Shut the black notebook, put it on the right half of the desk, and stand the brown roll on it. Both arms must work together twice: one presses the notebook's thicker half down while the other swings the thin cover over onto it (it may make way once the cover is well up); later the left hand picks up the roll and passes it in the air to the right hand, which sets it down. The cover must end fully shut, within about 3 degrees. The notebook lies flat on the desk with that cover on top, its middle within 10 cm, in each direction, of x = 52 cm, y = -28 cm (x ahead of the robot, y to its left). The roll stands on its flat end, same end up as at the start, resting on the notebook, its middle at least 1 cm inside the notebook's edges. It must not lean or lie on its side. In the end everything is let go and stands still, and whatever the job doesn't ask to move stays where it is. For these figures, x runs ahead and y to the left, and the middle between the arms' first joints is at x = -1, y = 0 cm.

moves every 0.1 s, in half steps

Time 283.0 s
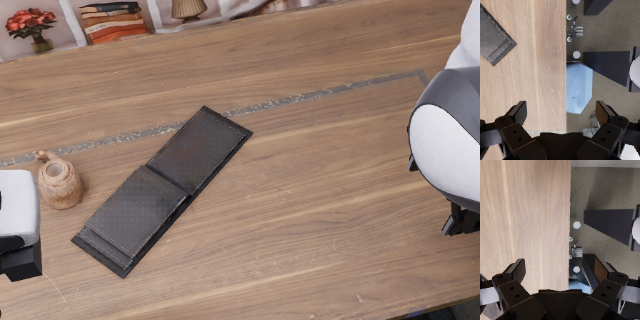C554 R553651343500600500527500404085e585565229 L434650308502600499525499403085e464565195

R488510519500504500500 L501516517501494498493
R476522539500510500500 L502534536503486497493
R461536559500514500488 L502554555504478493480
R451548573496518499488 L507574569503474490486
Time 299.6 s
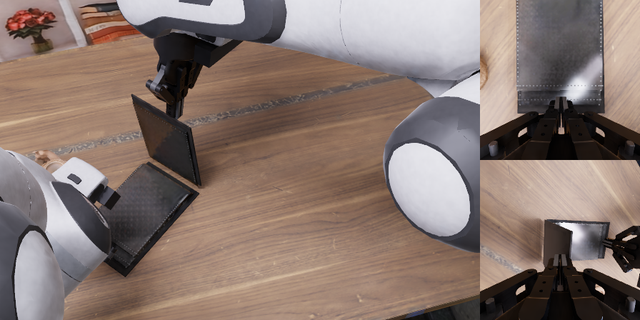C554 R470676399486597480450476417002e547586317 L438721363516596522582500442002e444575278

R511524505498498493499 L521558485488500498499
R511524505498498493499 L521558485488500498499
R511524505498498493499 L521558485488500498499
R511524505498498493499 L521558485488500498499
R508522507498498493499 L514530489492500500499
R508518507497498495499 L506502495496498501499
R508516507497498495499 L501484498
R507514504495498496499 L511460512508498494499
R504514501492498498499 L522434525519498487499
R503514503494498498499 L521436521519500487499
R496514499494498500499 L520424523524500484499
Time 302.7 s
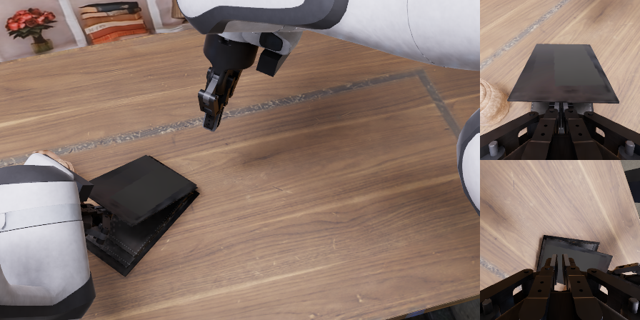C554 R486675393476594476467469411011e558575310 L441704369535578551583500444002e435571268

R587484466517478526510 L480552461480504513499
R589484466517478526505 L484552462476504516499
R589482468517478526505 L487552465474502517499
R589482468519478527506 L492546471471502519499
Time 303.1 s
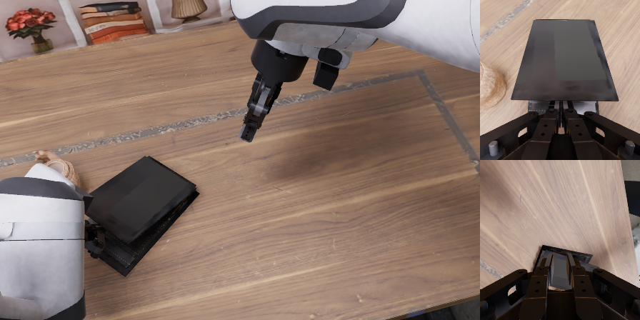C554 R500674388468592478481471406018e564568301 L438711365530585543582500443002e435573271

R588482472519478527506 L495542474471502521499
R585482473519478527505 L495536475471500521499
R587482474520480525505 L491524468471500521528
R587482476522480525505 L485512460470500522528
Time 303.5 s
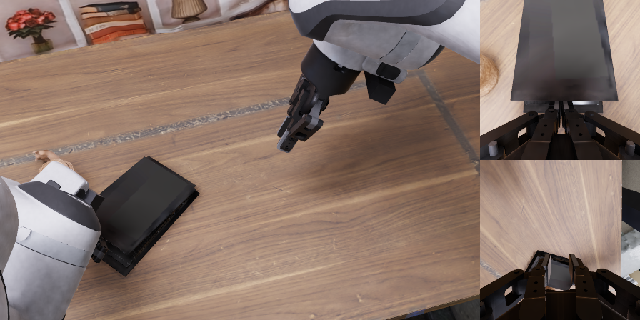C554 R514673383459589480495476403027e569564293 L436717363522592531582500442009e439574275

R586482478522480525505 L481504453471500521527
R588482478522478525506 L486496456471500521540
R588480476519478527506 L493490460471500519540
R585478475517478526506 L500486466471498519538
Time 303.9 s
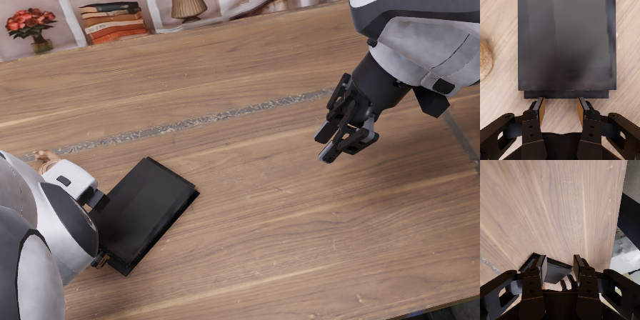C554 R528673380452586482508484402035e572561287 L434720359513597518581500442048e446574277

R582478476517478526505 L504486474474498517535
R573478480516480524505 L505488483479498515523
R559478484515482521505 L503490489481498513511
R545478488513486519500 L499492489484498512500
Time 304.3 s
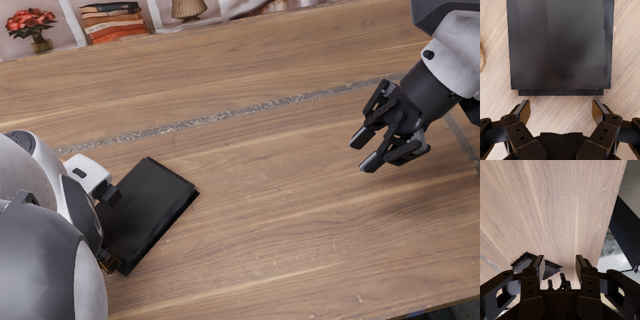C554 R541673376446582481518490402040e575560284 L435719358507599510581500442077e451574277

R533478493513488519500 L495494490485498510500
R526478495512490516500 L495498490489498507500
R521480498511492514500 L492502491492498506500
R517480499509492511500 L492504491492498506500
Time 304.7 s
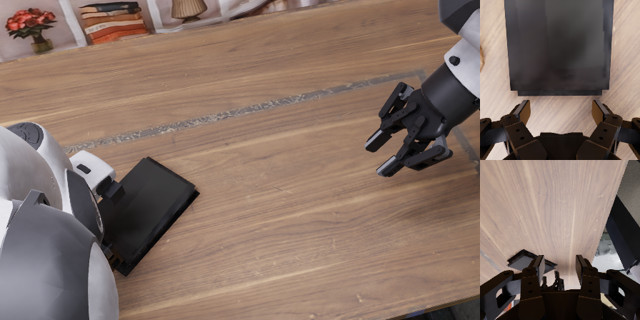C554 R546672374442580481523494403040e576560283 L435719358506600507581499442077e452574278

R515480500509494511500 L492506491492498506500
R515480500509494511500 L494504492494498507500
R516480501509494511500 L494504492494498507500
R515480500509494511500 L496502493494498507500
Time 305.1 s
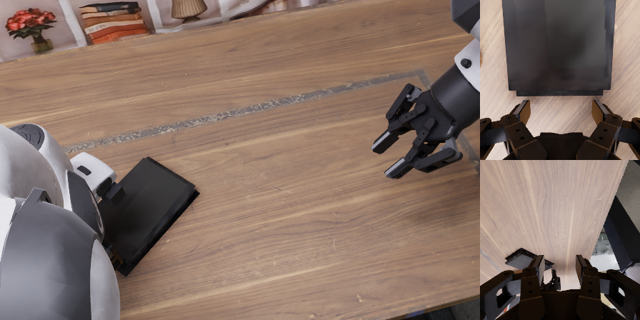C554 R548672373441578480526496404040e577560283 L435720358506600506581499442077e452575278

R510480503507496511500 L495502494494498507500
R505482506508498509500 L495500494494498507500
R500482506506498508500 L493498494494498507500
R498482508507498506500 L493498494494498507500
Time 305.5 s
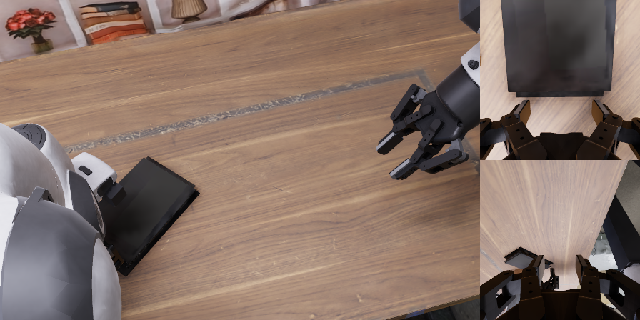C554 R550672373440578480527496404040e577560283 L435721358505600506581499442077e452575279

R498482508507498506500 L494498492494498507500
R498482508507498506500 L496498493496498505500
R498484506507500506500 L499498496
R501488504 L499498496
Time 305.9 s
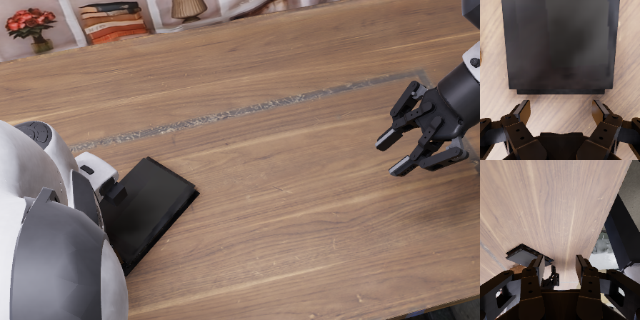C554 R549670373439577482528499404040e577560282 L435720358503600504582500442077e453575279

R501494502 L499498496
hold
hold
hold
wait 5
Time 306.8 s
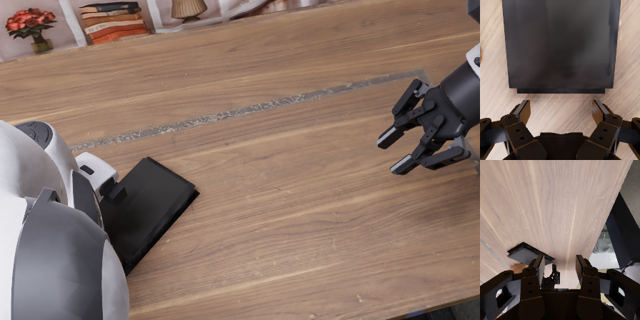C554 R549670373438577483527500404040e577560282 L434720358503600504582500443077e453575279

R516504501498500506511 L501506504500500500508
R531508501496500513511 L499514510500500500508
R559514499493500525524 L503514518500500500507
R582522499488500534514 L508514523
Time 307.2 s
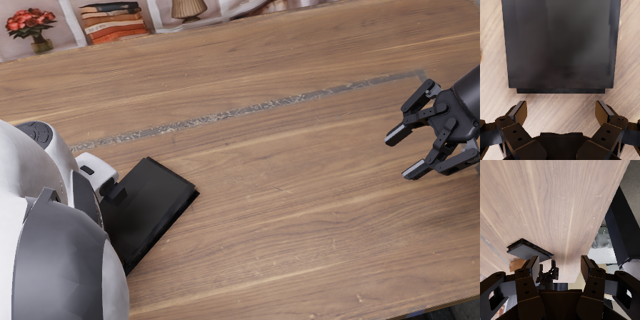C554 R553669371433572482527501404058e579560283 L434721358503600504582500443085e453575279

R567526505490500528512 L507512525
R573530515489500530515 L519512535500502500500
R571532519488498534514 L527512542500506500500
R553526520488496526513 L524512538
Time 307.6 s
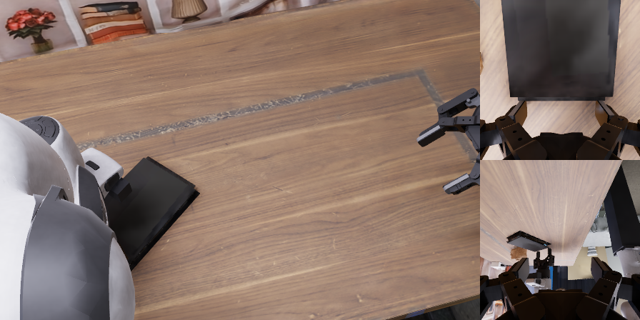C554 R565671369422560480526502404078e584563289 L436721361502600504581501442085e454576280

R548526523489498522509 L535512550500510500500
R542524521490498520506 L546514562498512499500
R526518518492496514506 L558514578499518498500
R518514518495496509500 L567514591501522498500
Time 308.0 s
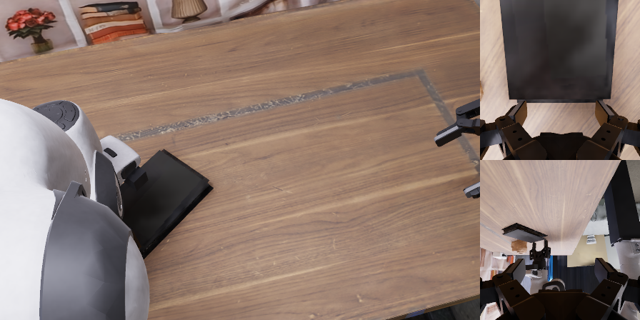C554 R570673370417552478526501404085e588566296 L442720367503600504577500437085e456578282

R509512517496498505500 L552516576501518498500
R506510514 L545518580500526500500
R505508512 L539518585500532500500
R505510512 L534516581500532500500
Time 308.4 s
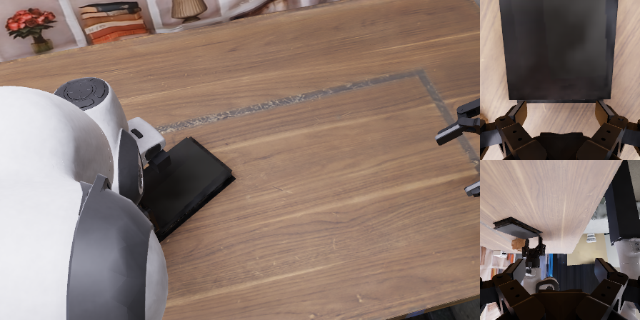C554 R570673371417551478527501404085e589567298 L449720377503600503570500428085e457582287

R505510510 L535516579501532498500
R506510508 L533516577501534498500
R505508506 L532516574499534498500
R504504501 L534516575499536498500
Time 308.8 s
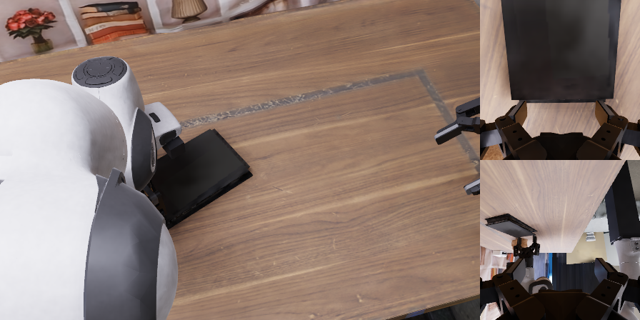C554 R571674372416549477527501404085e590568300 L453720385503600502558500419085e458587291

L542516583501540496500
R501496496 L550516592501544496500
R501494496 L548516585501540496500
R499496496 L547516579501536496500
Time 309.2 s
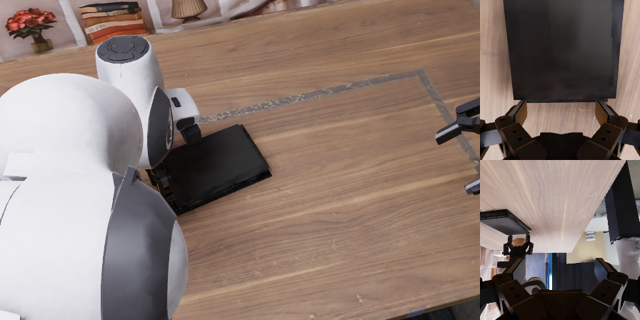C554 R571675373416549477527500404085e590568301 L460720395502600502542501409085e459593295

R499496496 L545516572499534496500
R499496496 L545514568499534496500
R499496496 L547514566500534494500
R499496496 L552514564502534494500
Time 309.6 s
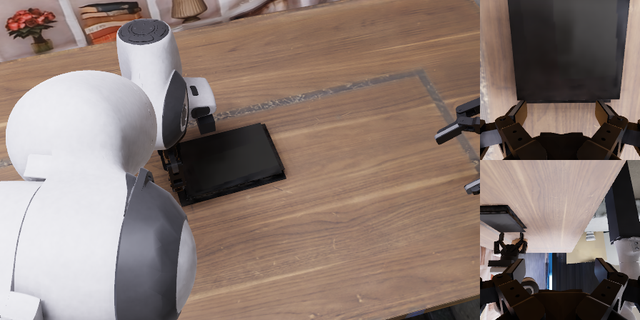C554 R571675373416549477527500404085e590568301 L465721403503600501528500404085e460599299

R499496496 L555514562502534494500
R499496496 L558514559502534494500
R499496496 L560514558499536496500
R499498496 L572514559499540496500
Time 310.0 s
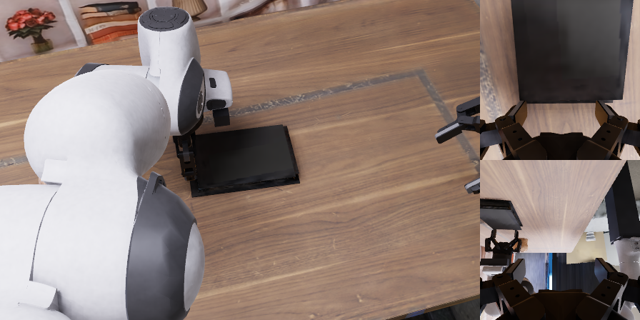C554 R571674373416549477527501404085e590568300 L472721409503600500513499401085e462605302

R500500494 L584512561501542496500
R500502494 L578514554502538494500
R500502494 L586516547502536494500
R499502496 L592516540502538494500
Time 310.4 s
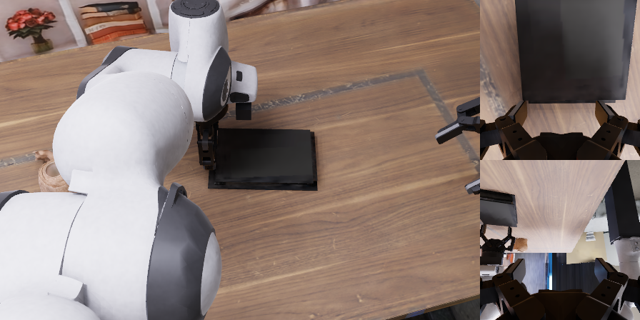C554 R571674372416549477527500404085e590568300 L483721414503600499496499400085e465613305

L582514533501532496500
L589512524501532496500
L594510515499532496500
L580510511500526494500
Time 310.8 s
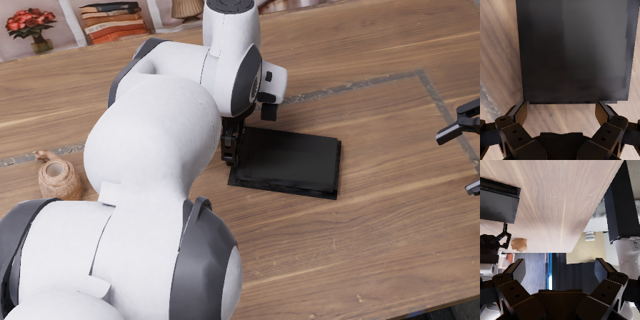C554 R571674372416549476527500404085e590568300 L495721416502600498482499402085e469618306

L583510502500524494500
L586510492500522494500
L572510490500518494500
L572508484500516494500
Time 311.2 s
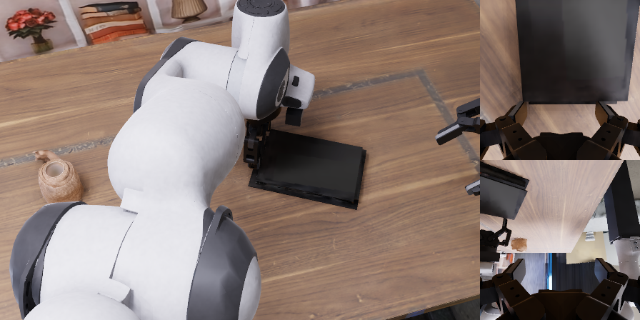C554 R571674372416549476527500404085e590568300 L506721414503600498475499403085e473620306

L566508480500514494500
L561508478500512494500
L550508479499510496500
L542508479501508496500
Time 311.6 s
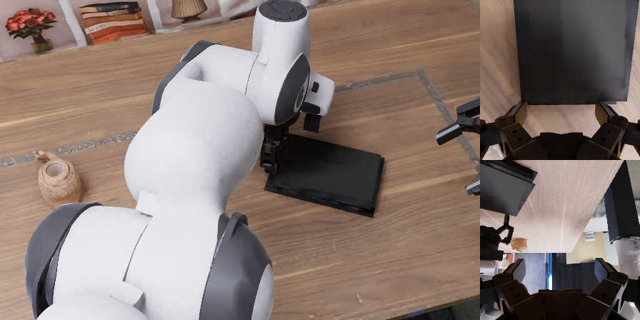C554 R571674372416549476527500404085e590568300 L513722412503600498471499404085e476620305

L537506482501508496500
L532504483502506494500
L532502483500504494500
L530500482500504494500
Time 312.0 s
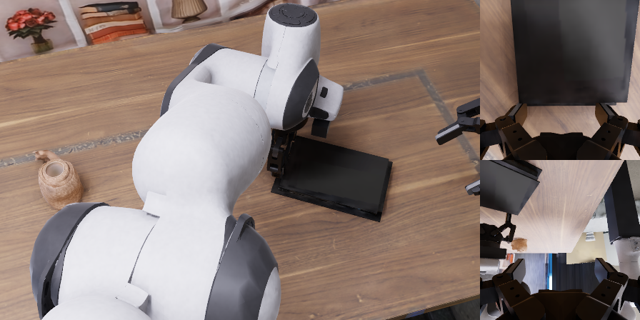C554 R571674372416550477527500404085e590568300 L516722410503600498469499405085e477620305

L530500482499504496500
L530500482501504496500
L528500483
L523500486
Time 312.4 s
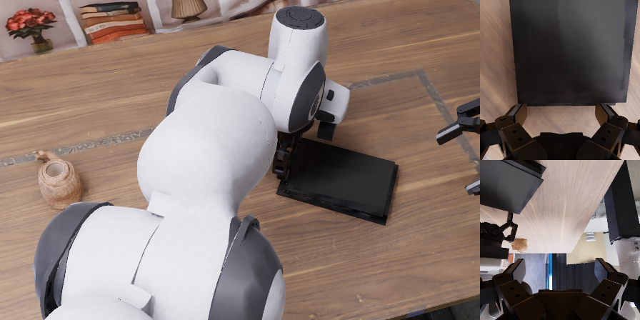C554 R571674372416550477527500404085e590568300 L519723409502600498468499405085e478619304

L518500489
L515500492
L512500493
L511500493
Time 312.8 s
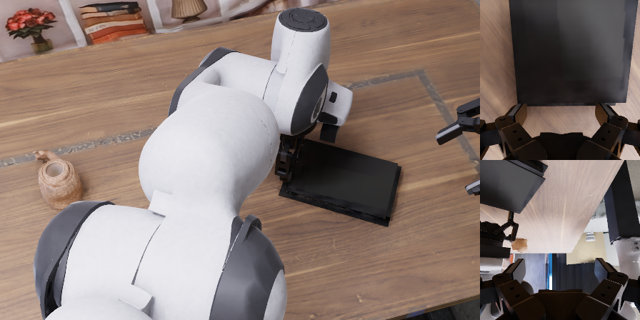C554 R571674372416550477527500404085e590568300 L520723408503600498467499406085e478618304

L508498494
L505498497
hold
hold
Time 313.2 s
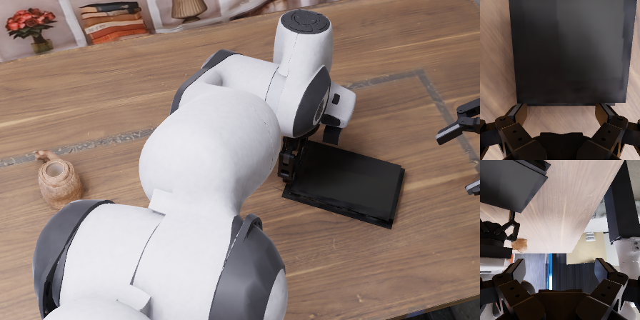C554 R571674372416550477527500404085e590568300 L521722407504600498467500406085e479617304

hold
hold
hold
hold
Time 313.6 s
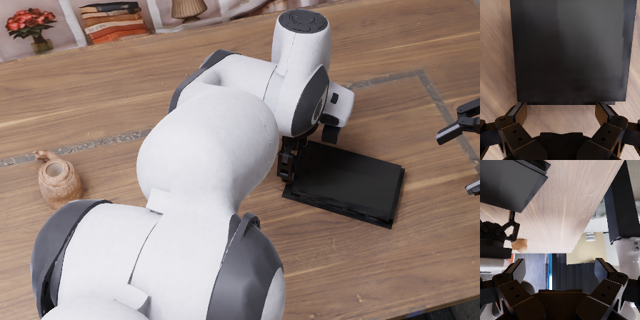C554 R571674372416550477527500404085e590568300 L521722408504600498467500406085e478617304

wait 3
L476484510
L451468517
L425458515499504498500
L408454506497508497500
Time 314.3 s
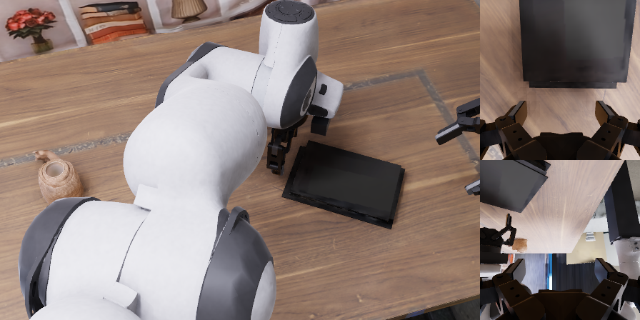C554 R571674372416550477527500404085e590568300 L514719411505600500468501405085e475615304

L404456494495510496500
L406460478493514496500
L412464467491516495500
L415468462492518493500
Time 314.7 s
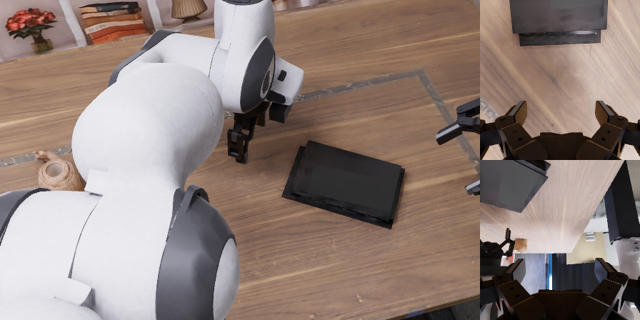C554 R571674372416550477527500404085e590568300 L499713412505600499463501407085e467609303

L418468461492518493500
L418470461492518491500
L418470461492518491500
L418470461493518489500
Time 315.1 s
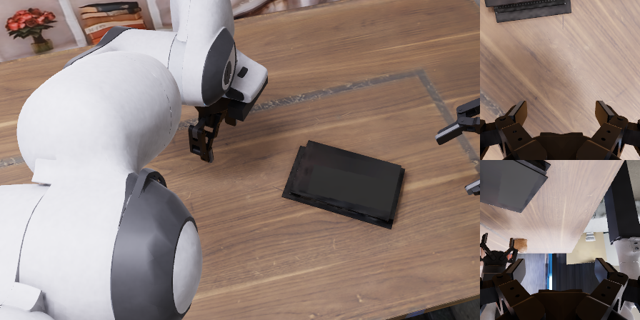C554 R571674372416550477527500404085e590568300 L485709409507600496455500411085e460602301

L418468461493516489500
L420468461493516489500
L419468463493516489500
L421468464493516489500
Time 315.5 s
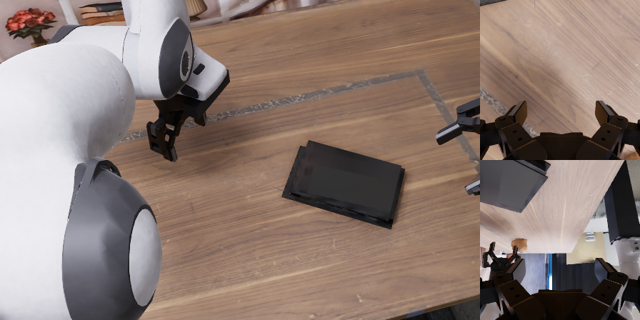C554 R571674372416550477527500404085e590568300 L470704405509599494448499414085e453597298

L422468466493516489500
L422470466493516489500
L422470468493516489500
L422470468493516488500
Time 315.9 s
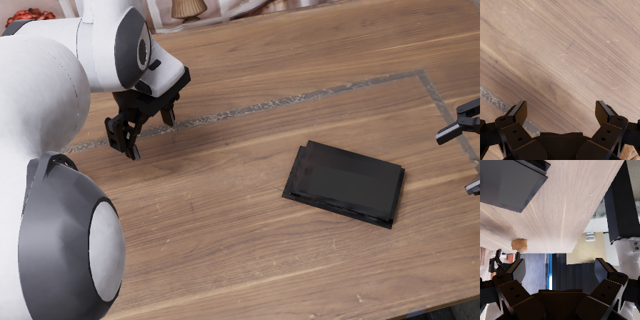C554 R571674372416550477527500404085e590568300 L456700402510599491442498419085e448594296

L421472470493516488500
L421472470493516488500
L423474473495518488500
L421480477495514488500
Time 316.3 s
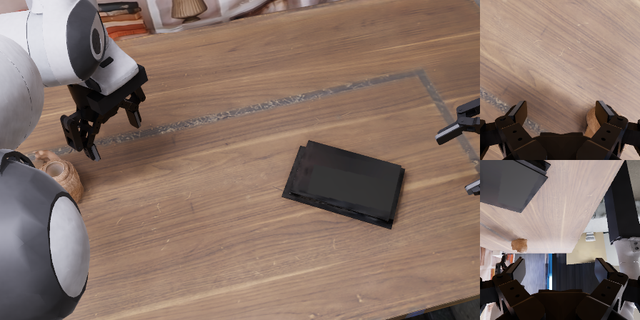C554 R571674372416550477527500404085e590568300 L442696399512599488436498423085e442592294

L421484478497510491500
L420488480497506491500
L423494485498504491500
L428498489498504493500
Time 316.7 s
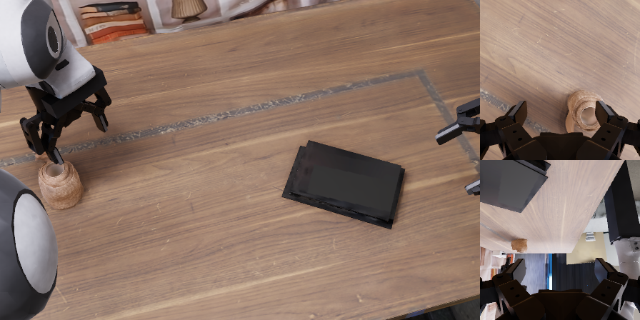C554 R571674372416550477527500404085e590568300 L428695395513598487434499425085e437591292

L438500492498502493500
L449500495498502493500
L461502499500502494500
L468504503500502494500
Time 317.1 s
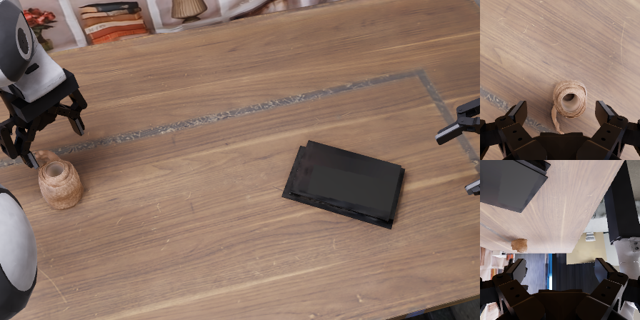C554 R571674372416550477527500404085e590568300 L420695394513598487434499425085e434591291

L474504503499502496500
L478506504497502495500
L479506506497502495500
L479506506498502493500
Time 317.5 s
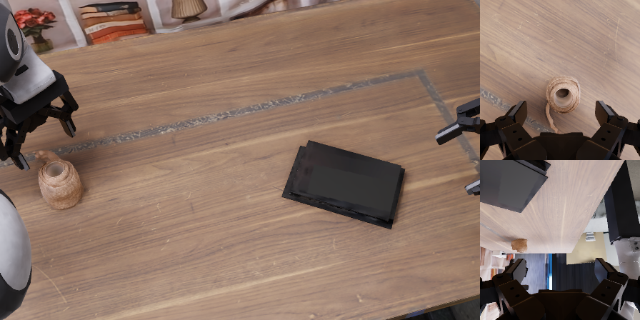C554 R571674372416550477527500404085e590568300 L416695393513598486434498425085e433591291

L479508508500502494500
L479508508500502494500
L485508508500502494500
L491508510500502494500
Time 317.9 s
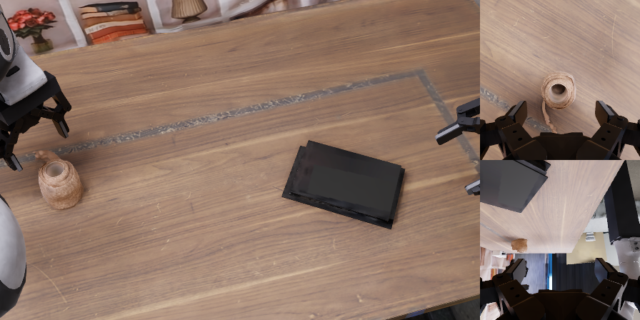C554 R571674372416550477527500404085e590568300 L414695392513598487434499425085e432592291

L497508510
L499508510
L499506510
L499506510
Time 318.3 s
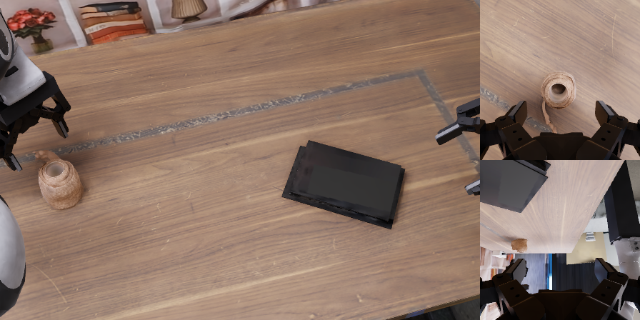C554 R571674372416550477527500404085e590568300 L414695393514598487433499426085e432592291

L499506510
L498506508
L500504506
L503500503
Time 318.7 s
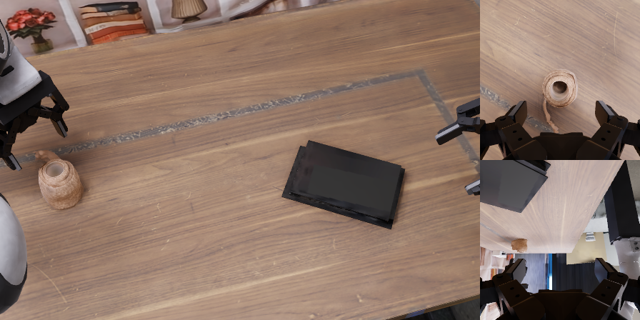C554 R571674372416550477527500404085e590568300 L413696394516598486433501426085e431594292

L504498501
L502496499
L501496498
L499498496
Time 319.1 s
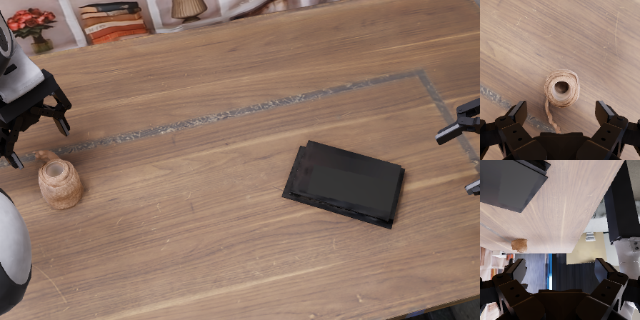C554 R571674372416550477527500404085e590568300 L414696394516598486433500426085e432594292

L497498495
L499498496
L499498496
L501498496
L501498496
L501498496
L501498496
L501498496
L501498496
L501498496
L501498496
L501500496
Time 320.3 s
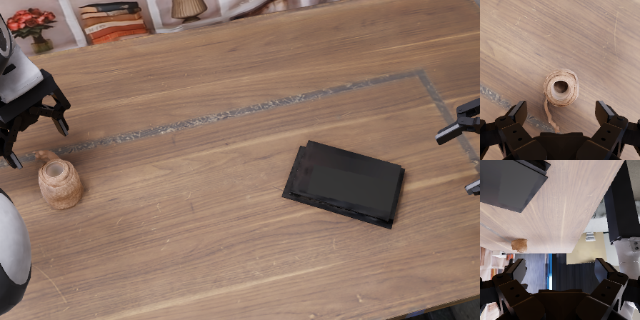C554 R571674372416550477527500404085e590568300 L413696394516598486433500426085e432594292

hold
hold
hold
hold
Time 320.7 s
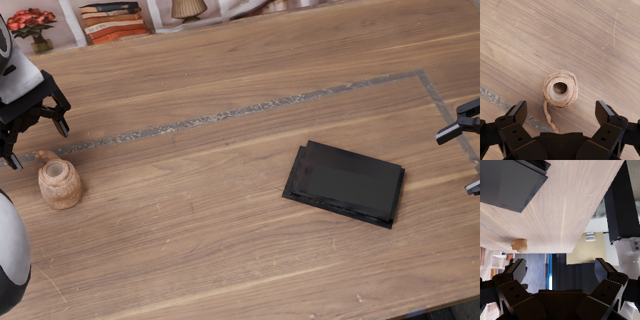C554 R571674372416550477527500404085e590568300 L414696393516598486433500426085e432594292

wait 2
L504516501
L510532501
L515552498
L516562501
L513554504
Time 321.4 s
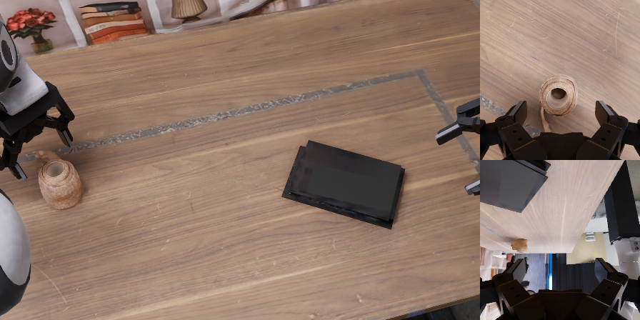C554 R571674372416550477527500404085e590568300 L415701391516598485433500426085e432594292

L513552506
L512546510
L509542511
L509538511
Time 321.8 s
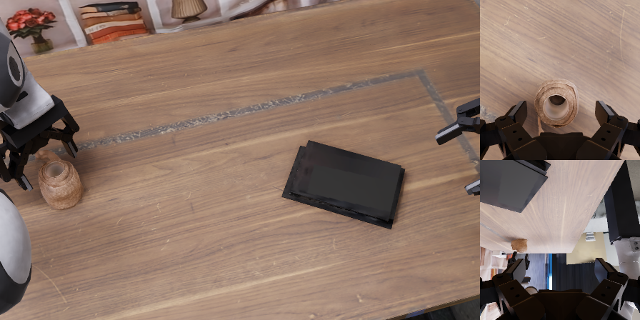C554 R571674372416550477527500404085e590568300 L416706390516598485433500426085e431595293

L509534513
L509532513
L509530513
L509532513
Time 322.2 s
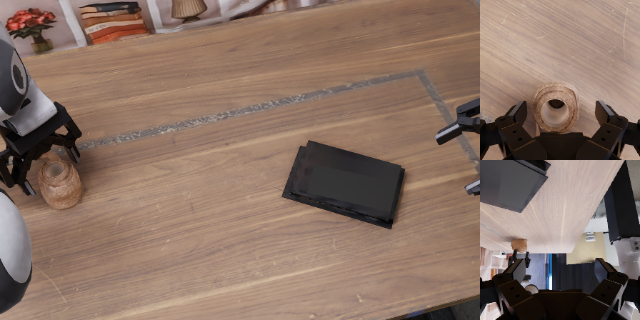C554 R571674372416550477527500404085e590568300 L416709389516598485433500426085e431596293

L508530515
L508526515
L508520517
L506516516
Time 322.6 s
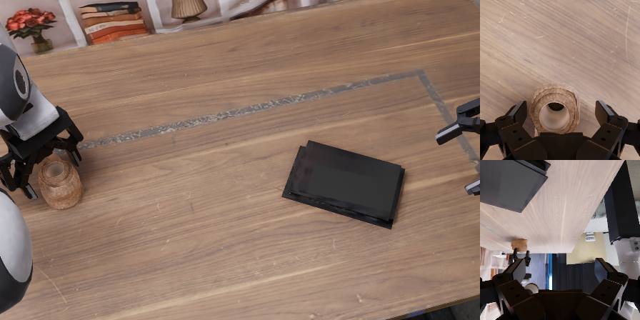C554 R571674372416550477527500404085e590568300 L416711389516598485433500426085e431596294

L506514516
L506514516
L506512516
L503510511
